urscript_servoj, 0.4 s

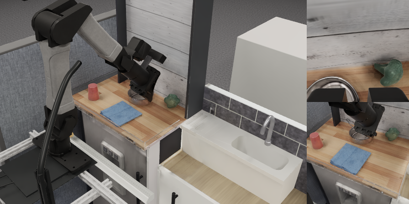R joints 0 93 42 5 4 4, 368 -11 25, 68 -7 -73, -10 -99 0, 4. Camera -427 -743 730, 62 56 -55, 67 -74 1
servoj([-0.0072, 1.6256, 0.7257, 0.0825, 0.0667, 0.0687])
rq_move(240)

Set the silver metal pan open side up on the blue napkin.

servoj([-0.0493, 1.5215, 0.7775, -0.0119, -0.0061, 0.0876])
rq_move(255)
